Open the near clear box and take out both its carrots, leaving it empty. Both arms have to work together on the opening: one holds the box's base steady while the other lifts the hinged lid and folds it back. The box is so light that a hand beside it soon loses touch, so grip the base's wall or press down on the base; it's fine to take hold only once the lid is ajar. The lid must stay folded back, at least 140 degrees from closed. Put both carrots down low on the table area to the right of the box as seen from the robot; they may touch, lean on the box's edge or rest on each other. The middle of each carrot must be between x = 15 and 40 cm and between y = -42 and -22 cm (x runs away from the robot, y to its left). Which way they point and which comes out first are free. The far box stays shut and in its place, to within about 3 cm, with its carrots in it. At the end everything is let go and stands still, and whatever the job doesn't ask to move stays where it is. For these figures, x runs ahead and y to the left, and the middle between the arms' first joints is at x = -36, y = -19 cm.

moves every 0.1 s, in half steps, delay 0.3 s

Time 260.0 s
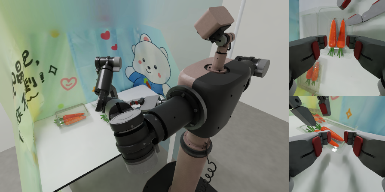C534 R465681477413536532531490595051e615644431 L445673465502595532567523430078e458600379

L500500500500500500508
hold
hold
hold
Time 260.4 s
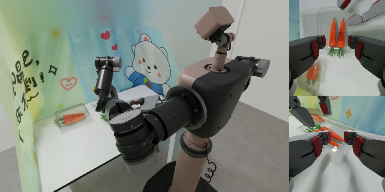C534 R465681477413536532531490595051e615644431 L445673465502595532567523430076e458600379

hold
L500500500500500500507
hold
hold
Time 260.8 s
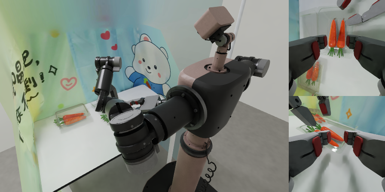C534 R465681477413536532531490595051e615644431 L445673465502595532567523430083e458600379

L500500500500500500509
hold
hold
L500500500500500500505
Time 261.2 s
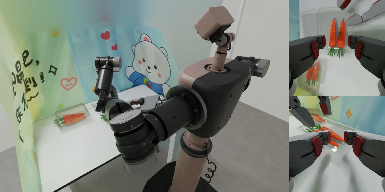C534 R465681477413536532531490595051e615644431 L445673465502595532567523430081e458600379

hold
L500500500500500500505
hold
hold
